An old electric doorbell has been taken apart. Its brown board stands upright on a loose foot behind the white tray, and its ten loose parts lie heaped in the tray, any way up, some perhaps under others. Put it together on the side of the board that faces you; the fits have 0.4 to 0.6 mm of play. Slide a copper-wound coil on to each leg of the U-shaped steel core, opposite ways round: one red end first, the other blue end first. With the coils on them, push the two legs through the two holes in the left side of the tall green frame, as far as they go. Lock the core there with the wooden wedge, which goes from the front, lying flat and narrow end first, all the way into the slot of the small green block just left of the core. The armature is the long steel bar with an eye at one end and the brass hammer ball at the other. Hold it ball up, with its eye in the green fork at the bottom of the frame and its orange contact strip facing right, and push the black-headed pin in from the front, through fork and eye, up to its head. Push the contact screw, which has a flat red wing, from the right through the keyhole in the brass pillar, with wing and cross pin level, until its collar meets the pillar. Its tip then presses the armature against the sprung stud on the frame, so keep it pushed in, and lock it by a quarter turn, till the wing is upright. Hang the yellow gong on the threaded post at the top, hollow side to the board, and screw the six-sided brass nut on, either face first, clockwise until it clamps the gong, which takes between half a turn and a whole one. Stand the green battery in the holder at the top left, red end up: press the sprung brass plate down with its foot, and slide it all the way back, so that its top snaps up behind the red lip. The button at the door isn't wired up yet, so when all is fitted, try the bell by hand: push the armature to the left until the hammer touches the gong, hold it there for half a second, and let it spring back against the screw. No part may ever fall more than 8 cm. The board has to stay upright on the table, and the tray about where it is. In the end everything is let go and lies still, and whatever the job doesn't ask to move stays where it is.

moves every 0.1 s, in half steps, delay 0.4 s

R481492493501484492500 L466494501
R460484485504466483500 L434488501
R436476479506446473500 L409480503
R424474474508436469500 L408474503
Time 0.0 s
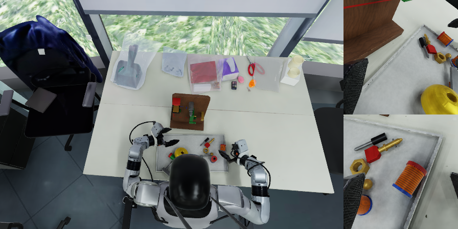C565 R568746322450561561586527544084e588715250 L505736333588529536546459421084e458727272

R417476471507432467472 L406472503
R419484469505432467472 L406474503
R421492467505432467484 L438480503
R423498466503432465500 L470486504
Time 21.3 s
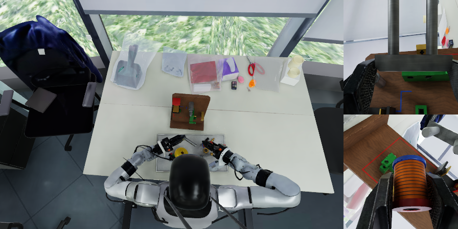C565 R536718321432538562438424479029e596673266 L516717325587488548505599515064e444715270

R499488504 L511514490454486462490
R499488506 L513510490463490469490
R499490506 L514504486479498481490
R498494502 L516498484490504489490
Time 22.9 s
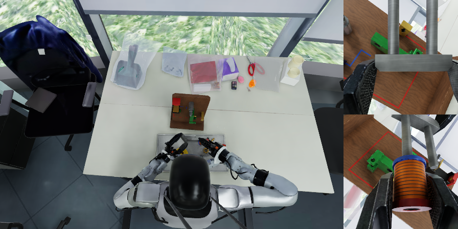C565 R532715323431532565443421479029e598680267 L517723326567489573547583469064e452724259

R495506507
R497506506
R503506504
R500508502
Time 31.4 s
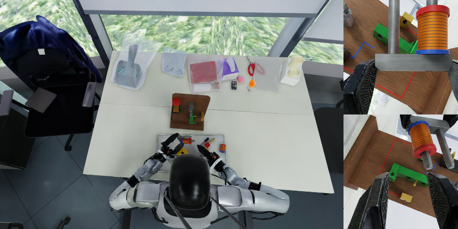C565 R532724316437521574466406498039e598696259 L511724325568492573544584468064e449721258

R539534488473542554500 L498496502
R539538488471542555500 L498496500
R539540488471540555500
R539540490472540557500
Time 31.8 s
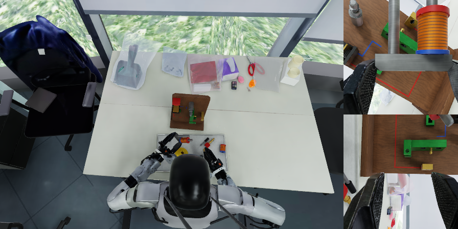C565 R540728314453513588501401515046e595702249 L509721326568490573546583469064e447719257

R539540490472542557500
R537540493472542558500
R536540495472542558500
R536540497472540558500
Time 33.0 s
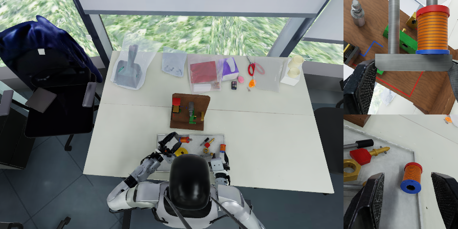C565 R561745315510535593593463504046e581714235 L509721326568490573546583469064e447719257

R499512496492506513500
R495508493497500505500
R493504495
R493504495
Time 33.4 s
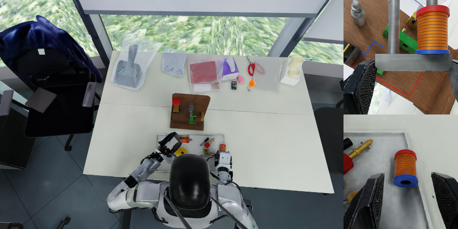C565 R566749318517549586599489487046e577719236 L509721326568490573546583469064e447719257

R493506493
R493504495
R497502496
hold
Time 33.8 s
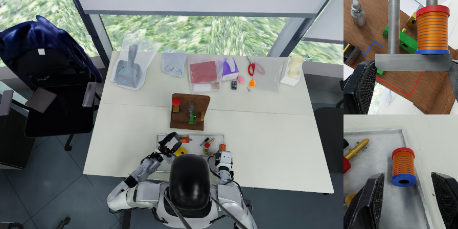C565 R566750318517550585599491485046e576719237 L509721326568490573546583469064e447719257

hold
hold
hold
R502510516
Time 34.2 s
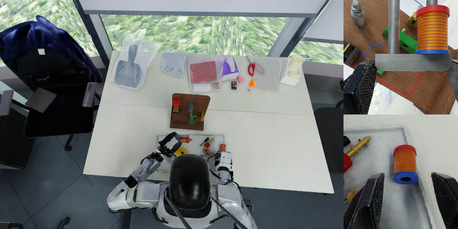C565 R566750317517551584599492486046e576719236 L509721326568490573546583469064e447719257

R505520534
R508528539
R509530535
R510526529
R508522527
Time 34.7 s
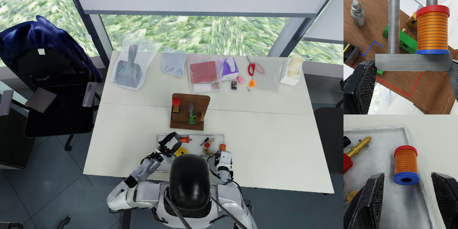C565 R566751319516551585599492486046e576720237 L509721326568490573546583469064e447719257

R506514515
R505508507
R505502503500502502468
R503500504500502502468
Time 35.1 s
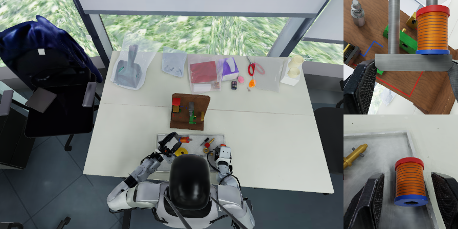C565 R567755325516551585599492486046e576723243 L509721326568490573546583469064e447719257

R502500502500502502481
R498502500498500500487
R498502500498500500487
R498502500498500500487
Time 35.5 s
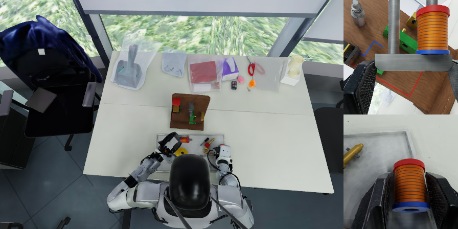C565 R567756326517551584599492486031e575724245 L509721326568490573546583469064e447719257

R498482500
R498462500
R498444500
R505434503
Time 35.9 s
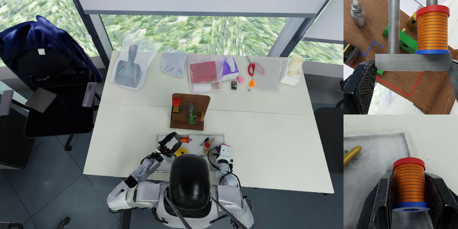C565 R568756327517551584598492485029e575724245 L509721326568490573546583469064e447719257

R504454501
R504476501
R505490503
R506492503
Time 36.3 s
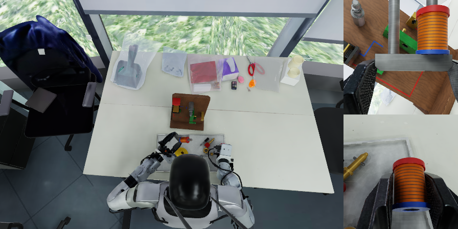C565 R567751326516553583599493486029e576724245 L509721326568490573546583469064e447719257

R505490503
R505492503
R504492501
R502496502
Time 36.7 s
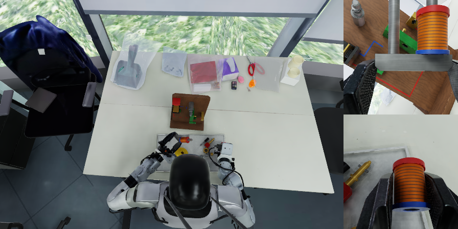C565 R567747326515553583599493486029e577724246 L509721326568490573546583469064e447719257

R502496502
hold
hold
R502482500497482492490 L518512497491504505490
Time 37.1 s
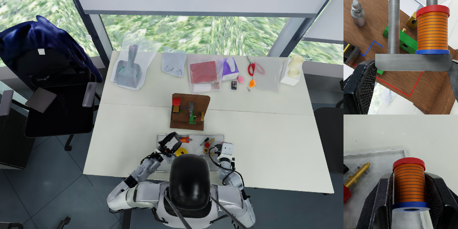C565 R567747326516552584599492486029e577724246 L509721326568490573546583469064e447719257

R502462498496464486490 L535524493481508511490
R495446495491444479490 L549536489476510516490
R491440493489436477490 L553540487474510516490
R481440493488432475490 L535528489482506513490
R475442491488432475490 L517514494491504507490
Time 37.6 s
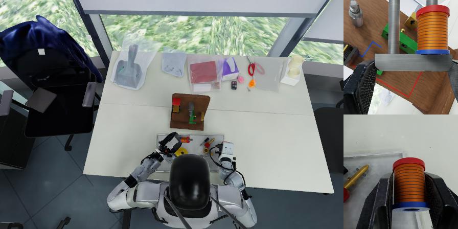C565 R568744327513552585599489491029e580721247 L510722326568492572544583467064e447720257

R467446493488432475490e545402532 L505506495
R463450495488432473490e534404538 L506502497
R455452498490432475490 L506502497
R454452502493436477490 L504502497
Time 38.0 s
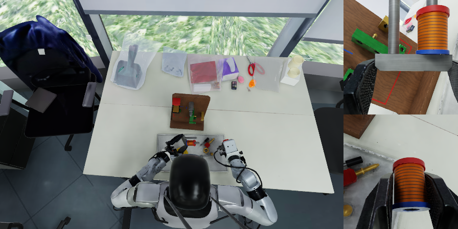C565 R565734326487557581591475532029e593707250 L517727324572506569537581454064e450722260

R448456503492436475490
R444462502492436475490
R431474500488436475490
R423484497483440478490e412352567
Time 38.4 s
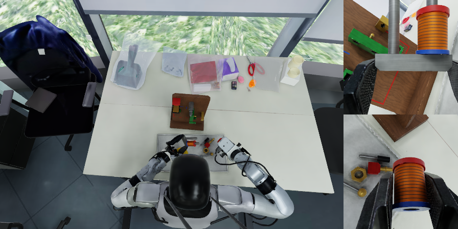C565 R556725324463567564562466571029e598690258 L518727324572508569536581453064e450722260

R430510494478450475490e416376566
R478546487469470466490e430382530
R489542491471484482490e443420512
R510540497478500487490e459454494
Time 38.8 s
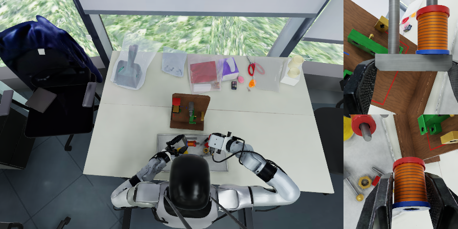C565 R540713325447571546518456588029e596675269 L518727324572508569536581453064e450722260

R527534504483512494490e477490481
R517518508490510499490e487508482
R506496515e485508482
R503490518504504501490e487508482
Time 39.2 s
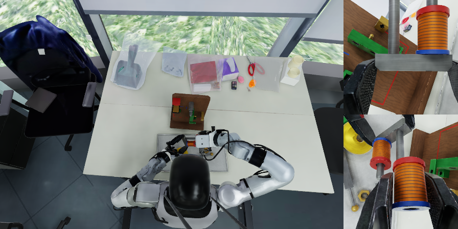C565 R531713323448581529489460591029e590665281 L518727324572508569536581453064e450722260

R503488518506504501490e487508482
R500490514504504501490e487508482
R501494510e487508482
R501496506e487508480
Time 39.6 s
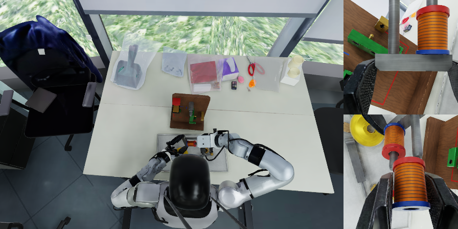C565 R533718321451584524492468594029e589663281 L518727324572508569536581453064e450722260

Re487508480
Re487508480
Re487508480
Re487508480
